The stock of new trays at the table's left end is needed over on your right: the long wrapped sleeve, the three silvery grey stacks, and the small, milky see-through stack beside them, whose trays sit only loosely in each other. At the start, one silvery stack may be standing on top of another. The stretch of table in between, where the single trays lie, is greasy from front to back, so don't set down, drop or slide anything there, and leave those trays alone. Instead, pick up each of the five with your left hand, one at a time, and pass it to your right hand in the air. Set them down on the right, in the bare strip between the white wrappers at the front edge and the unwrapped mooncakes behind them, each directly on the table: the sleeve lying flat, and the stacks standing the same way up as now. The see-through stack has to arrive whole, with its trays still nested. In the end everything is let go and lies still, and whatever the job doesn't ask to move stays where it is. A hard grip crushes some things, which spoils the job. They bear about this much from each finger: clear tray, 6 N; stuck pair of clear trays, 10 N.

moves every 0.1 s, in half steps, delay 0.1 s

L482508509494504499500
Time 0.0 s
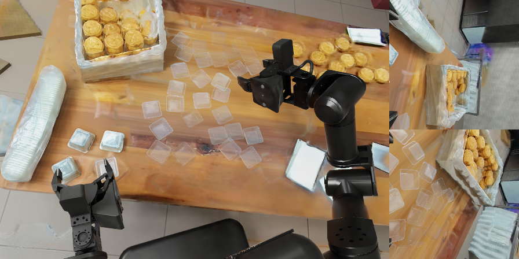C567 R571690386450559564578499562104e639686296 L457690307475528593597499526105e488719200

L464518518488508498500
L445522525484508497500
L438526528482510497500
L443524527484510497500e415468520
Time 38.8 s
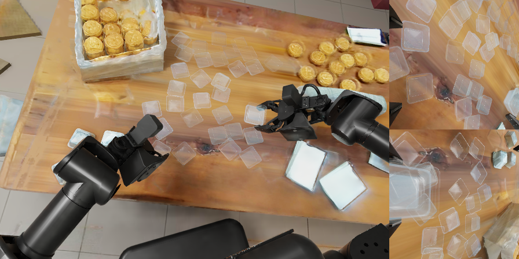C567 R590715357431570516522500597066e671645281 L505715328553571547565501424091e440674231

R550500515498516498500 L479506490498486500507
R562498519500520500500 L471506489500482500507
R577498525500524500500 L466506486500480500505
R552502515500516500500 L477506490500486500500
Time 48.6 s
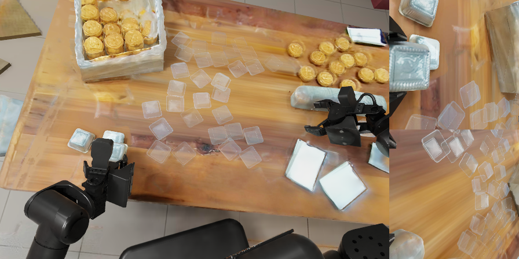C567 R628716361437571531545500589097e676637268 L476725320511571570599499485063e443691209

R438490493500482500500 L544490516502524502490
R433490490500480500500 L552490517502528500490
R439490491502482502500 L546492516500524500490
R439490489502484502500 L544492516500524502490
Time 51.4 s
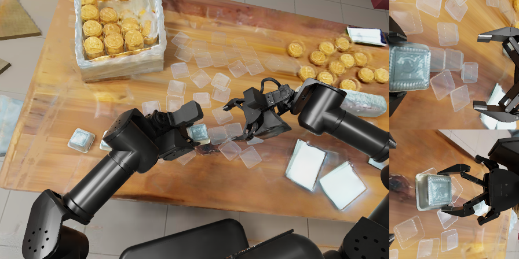C567 R555708342431571485479500598097e658654297 L537717337568570519528500404063e458671254

R486496498500496500500 L509498506502506500490
R484496497 L511498504502506500490
R484498499502498500500 L511498504500506500490
R490498500 L508496503
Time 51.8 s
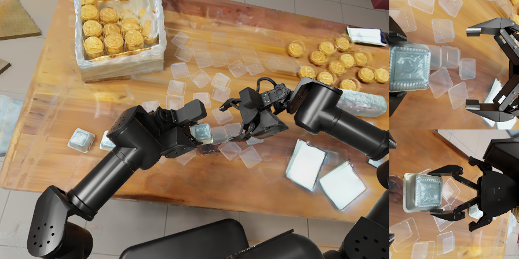C567 R552708341431571484477500597097e656654298 L539716338569570517524500403063e460671256

R496498501
hold
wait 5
R485514495
R473526493
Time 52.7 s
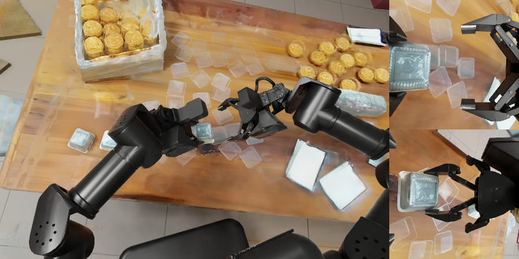C567 R550709341431571485477499597097e655656299 L539716338569570517524500403063e460670256

R471532489
R477528492
R483522495
R487518496
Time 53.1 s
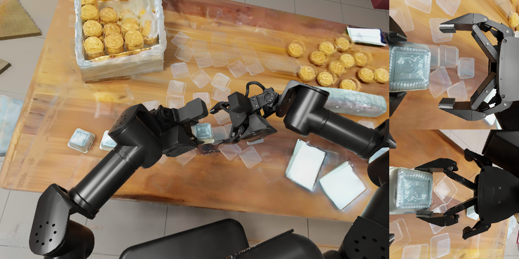C567 R545713340431571484477499597097e652658301 L539716338569570517524500403063e460670256

R490516496
R490514496
R492512497
R492512497
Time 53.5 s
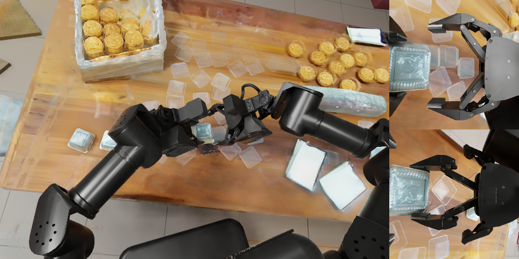C567 R543715339431571484477499597097e650659302 L539716338569570517524500403063e460670256

R492514499
R496510499498500500460
R500506500498500500460
R502502500498500500460
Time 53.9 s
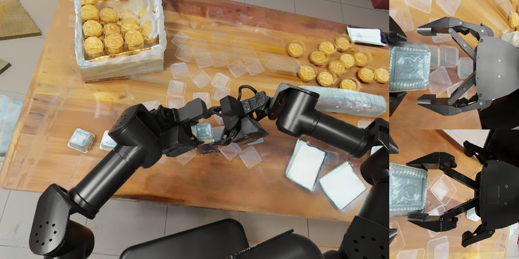C567 R542716339431571484477499597068e649660302 L539716338569570517524500403063e460670256

R500502498500500500460
R500502500500500500460
R500502500500500500460
R500502500500500500460
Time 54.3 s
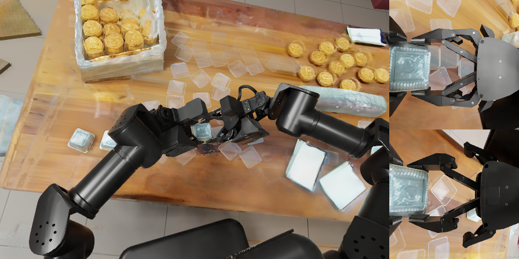C567 R542716339431571484477500597063e649660302 L538716338569571517524500403063e460670256

hold
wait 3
L502500498500500500536
L502500500500500500536
L500500500500500500531
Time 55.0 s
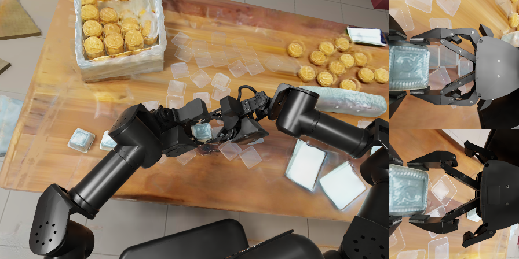C567 R542717339431571484477500597063e649660302 L539716338569570517523500403085e460670256

L495502503500500502513
L495502503
L495502503
hold
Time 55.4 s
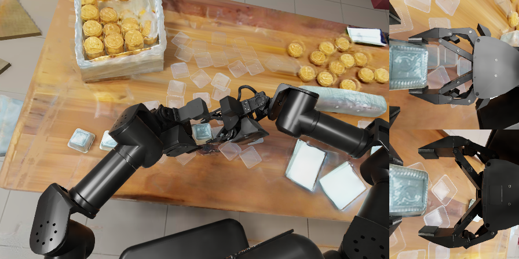C567 R542717339431571484477500597063e650660302 L539716338569571516523500403098e459670255

hold
R525500506 L473492493
R551500513500502500490 L445480487
R542502513 L459482493
R544504514500510498490 L463486494502494498500
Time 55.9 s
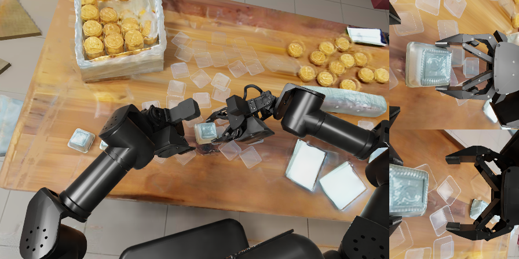C567 R548717341431571485478500598063e654658299 L531714337568571517524500403098e455669253

R556502516500514500490 L445490489500490498500
R572504520500518500490 L427492489500486500500
R545502512500510500490 L461492491500494500500
R543504509500514500490 L461502493500490498500
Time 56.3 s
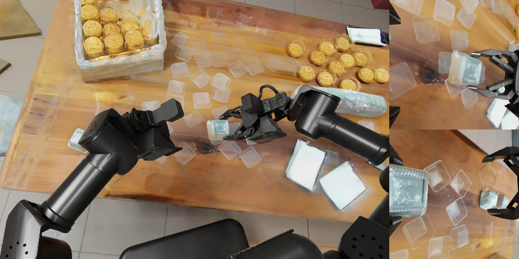C567 R559717344430571491487500599063e660655294 L520713335567571522531500405098e449669246

R550502515500520500490 L444508492500482498500
R568506520498524498490 L426514493500476500500
R543502511500516500490 L459506493500486500500
R547504512500518500490 L472504495500490498500e492514478
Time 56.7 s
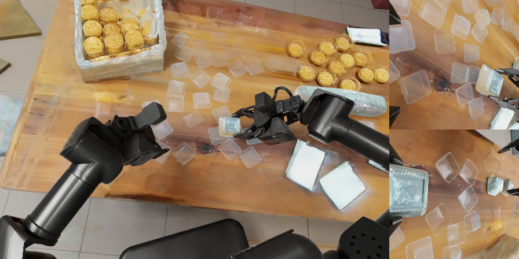C567 R569718348429570502503500600063e666650288 L508715334564571530543500410098e444670240

R558504516500524500490 L472504495500490498500e492516478
R566508517500524498490 L466506496500488500500
R564508515498524500490 L468504497500488500500
R568508516498526500490 L466504496500488498500
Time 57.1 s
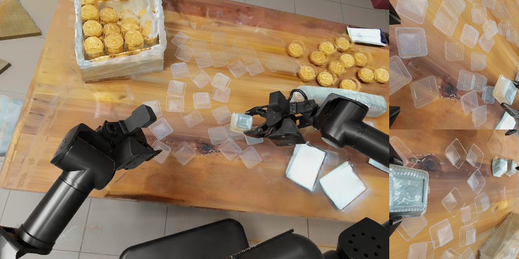C567 R582718352430570515521500598063e670646282 L502716333561571536550500414098e441672235

R566508515500524498490 L466506496500490500500
R568508516500526498490 L466506496500490500500
R570508516498528500490 L466504496500488498500
R567508513498524500490 L466506496500488498500
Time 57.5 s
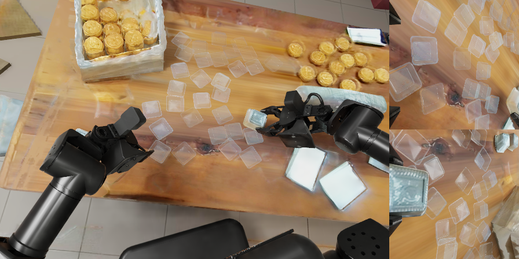C567 R595720356434570527539500592063e673641277 L494718332558571541557500418098e439672231

R567508513500524500490 L468506497500490500500
R573508515500528500490 L466506496500488500500
R569510510498526498490 L468504497500488500500
R569510510498526498490 L466506494500490500500
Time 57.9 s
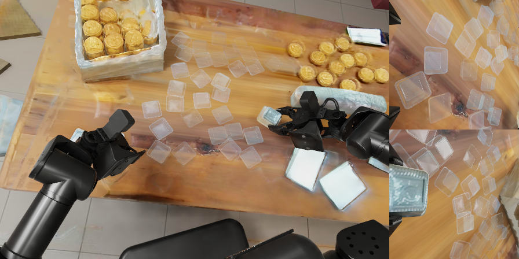C567 R607721358440570538553500585063e675637272 L488719332555571545563500422098e438673228

R571508510500526500490 L464506496500488498500
R568508508500524500490 L466506496500488498500
R570508508498526498490e502474486 L468504497500490500500
R572508508498528500490e500474486 L464506496500488500500
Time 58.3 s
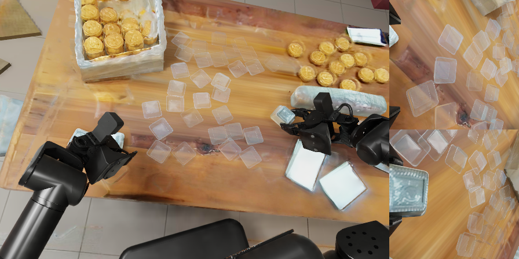C567 R620722360447570548568500574063e676634268 L481721331551571549569500427098e436673224

R568508506498524498490 L468506497500488500500
R571510502498524498490 L468506497500490500500
R575508503500528500490 L464504496500488498500
R569508502500526498490 L464506496500488498500e499512482
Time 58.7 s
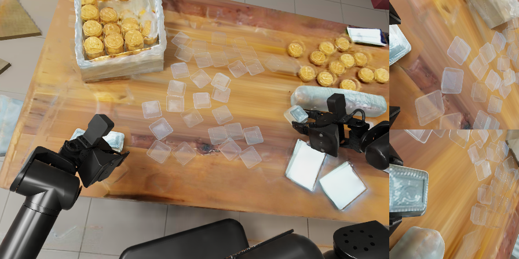C567 R634723362457570557580500560063e676630266 L474722330547571553575500434098e435673221

R567508499500526498490 L466506496500488500500e501512484
R573506500500528500490 L464506496500488500500
R569508500498524500490 L466504496500490500500
R569508500498524500490 L466506498500490498500
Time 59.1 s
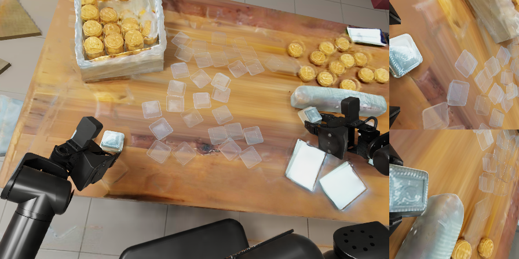C567 R648725362470571564591501542063e677628263 L466724329542571557580500440098e435674217

R573506500500528500490 L464506498500488498500
R569504498500526498490 L464506496500488500500
R567506497500524498490 L464506496500488500500
R573506500500526500490 L462508496500488500500
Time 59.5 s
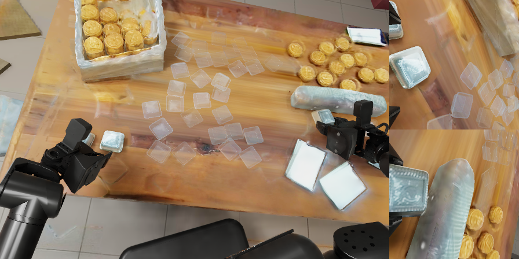C567 R660726362481571568596500527063e677628261 L460725329538571560584500446098e434674215

R569506500500526500490 L464508496500488500500
R569506500500526498490 L466506496500488500500
R571510498500526500490 L462506498500488498500
R567510497500524500490 L464506496500488498500
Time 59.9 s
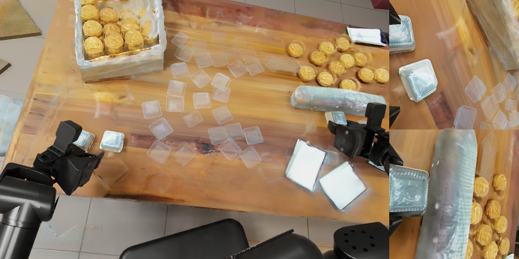C567 R676728362496571570600500506063e677629261 L452727328532571563589500454098e434675212

R549530498500518498490 L464506496500488500500
R530542501500512500490 L468504497500490500500
R521546497500510500490 L470504497500490500500
R521534497500508500490 L476504498500492500500
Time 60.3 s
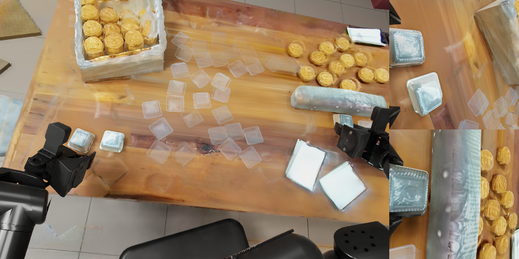C567 R683734362502570571600500497063e677632264 L446728327528571565592500461098e433675211

R511530496 L478504498500494500500
R506524499 L480502499500494500500
R500522500 L482502499500494498500
R500520498 L484502497500494498500
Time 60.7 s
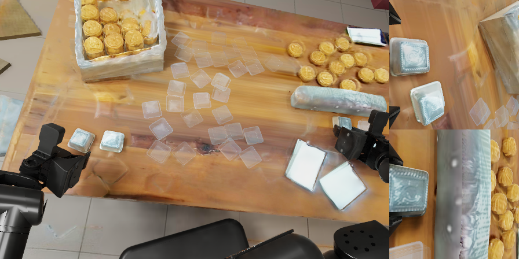C567 R684739362503571571600500496063e677635266 L443728327526571566593500464098e433675210

R500518498 L484502497
R502516498 L486502500502496500500
R502516498 L486502500502496500500e503510496
R500512498 L490502498
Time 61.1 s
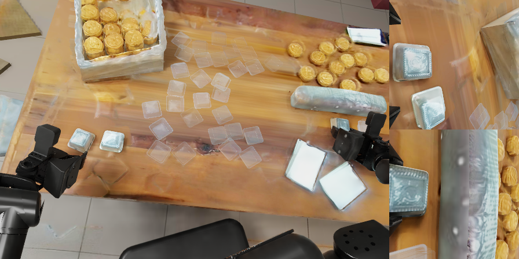C567 R684742362503571571600500496063e677637267 L440729327523570567594501466098e433675209

R500508498500500500524
R500502500500500500524
R500502498500500500520
R500502500500500500506
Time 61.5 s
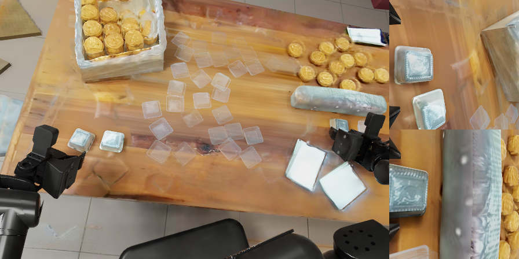C567 R684742362503570571600500496085e677637267 L439729327523570567594500467098e434676209

hold
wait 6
R500474488 L504522513
R500450476 L509546528
R498430473500500498512 L514552527
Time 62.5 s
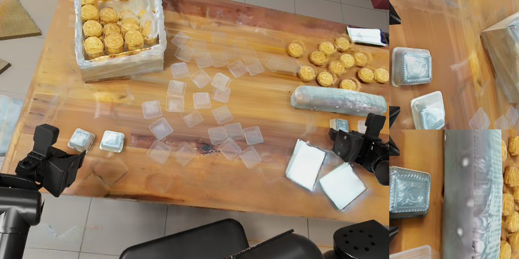C567 R684739359503571570600500496085e677634264 L440733330523570568594501467098e435678211

R490428474500498500512 L511544520
R487432480502496500509 L507536519
R465446492502486500500 L507528515
R439458502502478500500 L504522511
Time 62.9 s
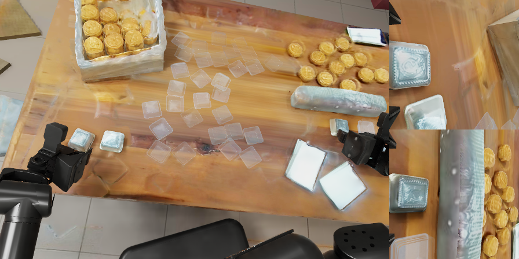C567 R679726355499571570600500502097e677625257 L442741334523570567594500467098e438682216

R440468506502478500500 L502514511
R439480510500476500500 L501508504498500500460
R434486515500474500500 L500500502500500500460
R438488516502478500500 L500498502500500500460
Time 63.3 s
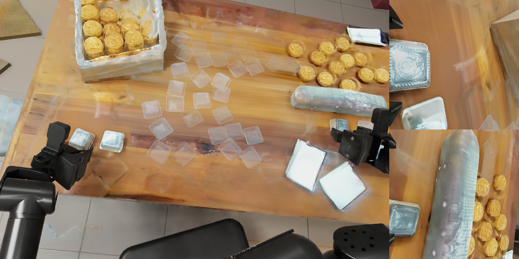C567 R668722357488571569598500517097e677623256 L442743335524571567594500467070e439682217

R436490515502476500500 L500500500500500500460
R428490516500472500500 L500500500500500500460
R436490515500476500500 L500500500500500500460
R436488515502478500500 L500500500500500500460
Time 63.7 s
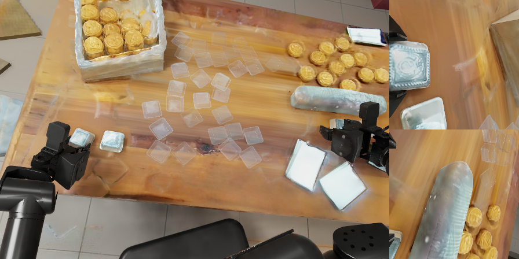C567 R655721359476571566594500534097e677624259 L442743335524570567594500467063e439682218

R431490514500474500500
R435490513500476502500
R437488513502476500500 L500486500
R431488510502474500500 L500470500
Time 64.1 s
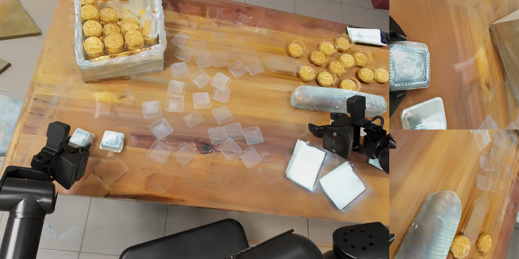C567 R641719362463571560585500552097e676626262 L442742334524571566594499467063e438682217

R437488510502478500500 L502466502
R438488506500476500500 L515450505502506500490
R431488502500472500500 L532440505502510500490
R438488504502478500500 L531442507502510500490
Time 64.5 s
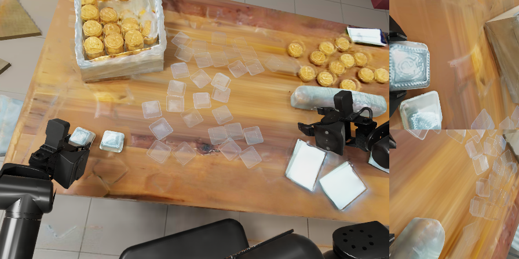C567 R629718362454571553576500565097e676628265 L445734335526571566593500464063e437680218

R443490500502480500500 L548464506502514500490
R441490498500476500500 L562478505502518500490
R438488497500476500500 L577486503500522500490
R461490501502486500500 L546490504500514502490
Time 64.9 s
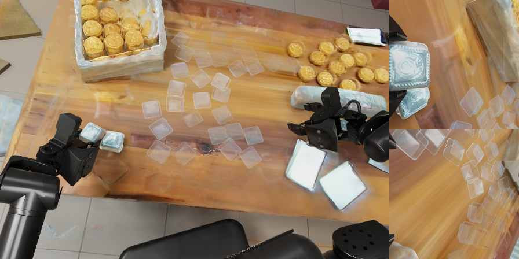C567 R617716362446571545565500576097e675631269 L458728335534571562588499452063e437678220

R460490499502486502500 L546490504502514502490e508510512
R448490493502480500500 L560488502500518500490e512510514
R436488493502476500500 L578484505500522498490
R458490497502484500500 L544490504502512500490
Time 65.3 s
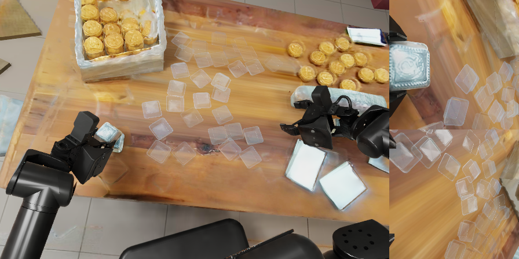C567 R609715360441571538555500584097e675633272 L468727336541571558582499443063e439679223

R460488497502484500500 L546492504502512500490
R449490491500480500500 L560490502500518500490
R437486489502476502500 L577486503500522500490
R458488495502486502500 L544490504502514500490
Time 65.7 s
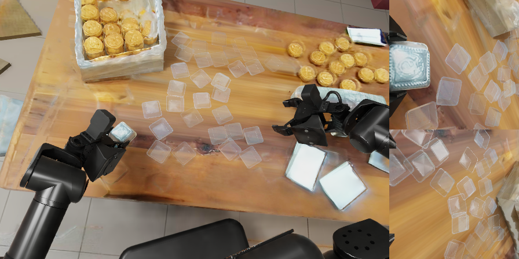C567 R598714358436571529542501591097e673637275 L481725336548570552574499433063e441679227

R463490494502486500500 L544492504502514500490
R449490487502480500500 L558490504500518502490
R436486485502476500500 L576486505500522500490
R459490493502484500500 L546490504502512500490
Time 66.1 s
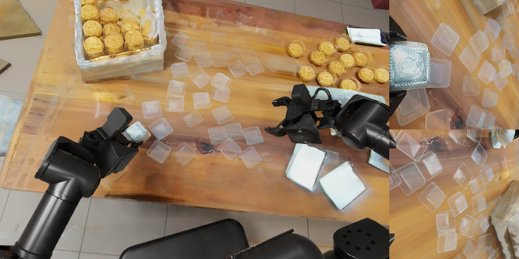C567 R589713355433571521530500595097e672641279 L492723337554571546566499425063e443679232

R459488493502486502500 L544492504502512500490
R452490486500480500500 L559490502500518500490
R440486484502476500500 L577486503500522500490
R459488491502486502500 L542492505502512502490
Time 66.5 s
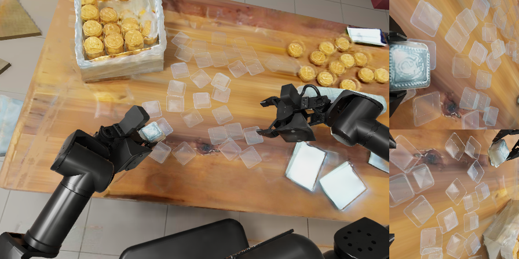C567 R581712353431571512518501598097e670645282 L503722337558571540557499418063e446678236

R459488489502486502500 L544492504502514500490
R450490483502480500500 L558490504500518500490
R438486481502476500500 L574486505500522500490
R459488489502484500500 L542492503502512500490e523506522
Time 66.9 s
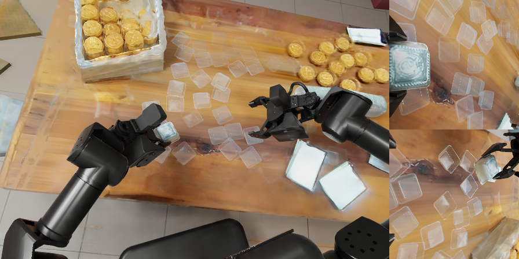C567 R571711349430571502504501600097e666649287 L515720337563570533546500411063e450677243

R461488489502486502500 L540494503502512500490e523506520
R452490482502480500500 L560490502500518500490
R445488480502478500500 L570486504500520500490
R461488489502486500500 L542492505500512500490
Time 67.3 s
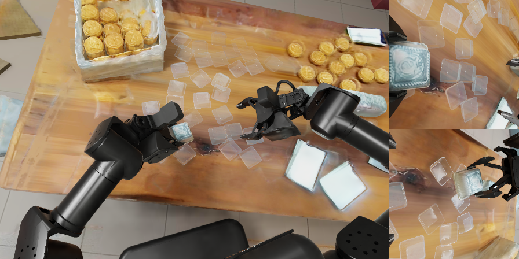C567 R563710345430571494492501600097e663653291 L526718337566570526536500407063e454677248

R469490493502488502500 L532496503500510500490
R471492491500488500500 L534494504502510502490
R471494491500490500500 L534492502502510500490
R477494494502492500500e484520509 L526494502500508500490
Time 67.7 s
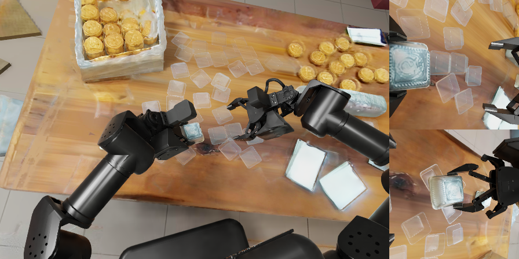C567 R557708343430571488484501599097e659656295 L533717338568570521530500404063e458676252

R483496495502494500500e488518508 L520498503500506500490
R485496495500494502500 L518496503
R487496496 L514496500500504500490
R488496498502496500500 L514496500500506502490
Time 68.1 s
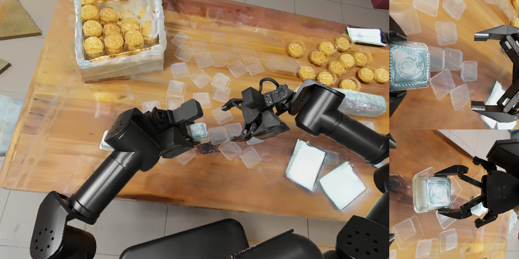C567 R554708342431570485480500598097e657659296 L537717338569570518526499403063e461675254

R488496498502494500500 L514496502
R487496496 L516496503502504500490
R492496499 L510498502
hold
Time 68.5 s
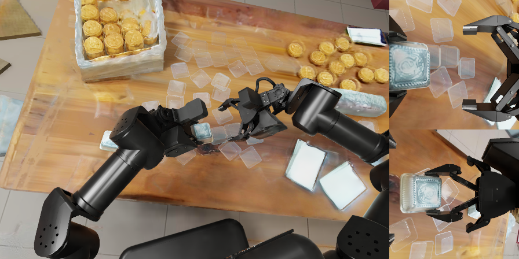C567 R552708341431570484477500597097e656660297 L539716338569571517524500403063e462675255

hold
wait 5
R484516497
R470526495
R469530489
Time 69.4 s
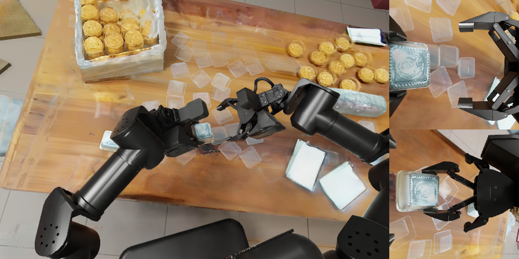C567 R549709341431570484477499597097e654661298 L539716338569571517523500403063e462675255

R477526492
R483522495
R485518495
R489514496
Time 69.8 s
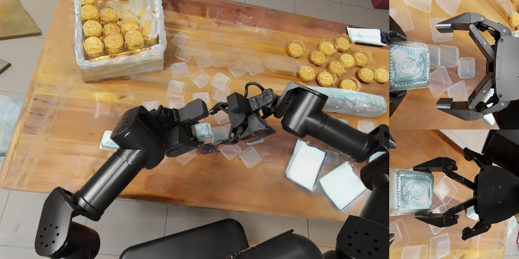C567 R545713340431570484477499597097e651664300 L539716338569571517523500403063e462675255

R489514496
R490514496
R490514496
R490512498
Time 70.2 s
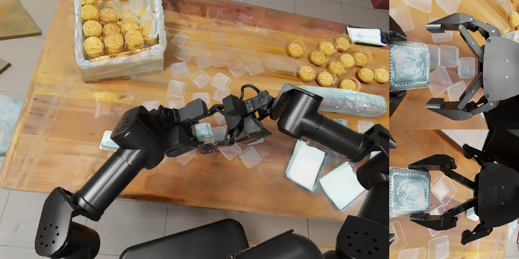C567 R542716339431570484477499597097e650665300 L539716338569571517523500403063e462675255

R494508499498498500460
R498504500498498500460
R500502500500500500460
R500500500500500500460
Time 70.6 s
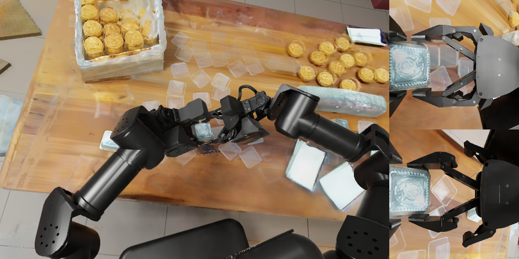C567 R542717339431571483477500597062e649666301 L539716338569571517523500403063e462675255

R500500498500500500460
R500500498500500500460
R500500498500500500460
hold
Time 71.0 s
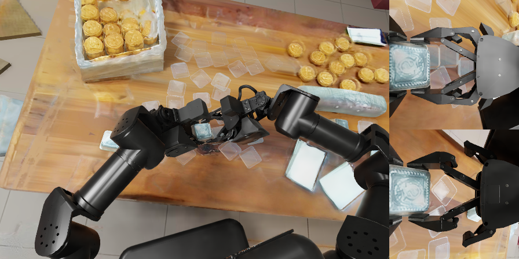C567 R542716339431571484477500597062e649666301 L539716338569571517523500403063e462675255

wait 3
L498500500500500500536
L498500500500500500536
L500500500500500500531
L500500500500500500512
